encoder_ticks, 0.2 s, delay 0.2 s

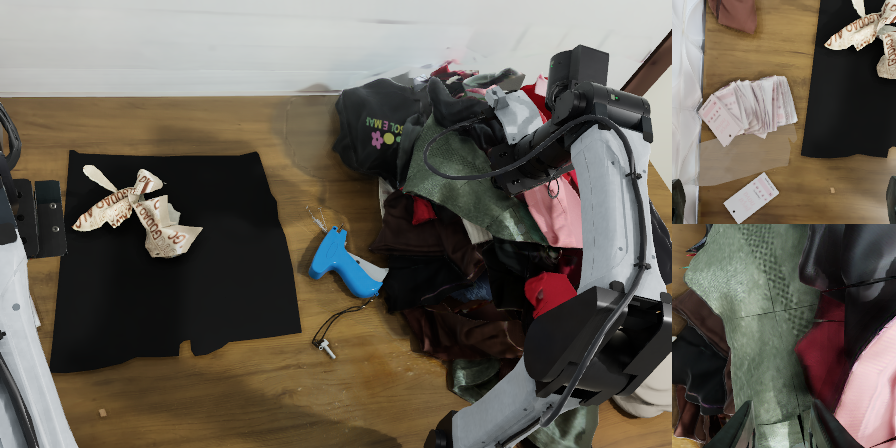R joints -22 93 103 -76 3 -34, 334 -373 265, 36 -20 -91, 15 -95 27, 28. L joints 14 77 99 -83 7 11, 278 279 313, 49 0 -87, 1 -100 1, 98. Camera -102 201 872, 49 -38 -78, -28 -92 27
1803,3104,3222,1184,2084,1665,28,2202,2926,3177,1098,2123,2174,98

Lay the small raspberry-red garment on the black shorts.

1741,3133,3242,1191,2047,1576,30,2202,2926,3177,1098,2123,2174,98
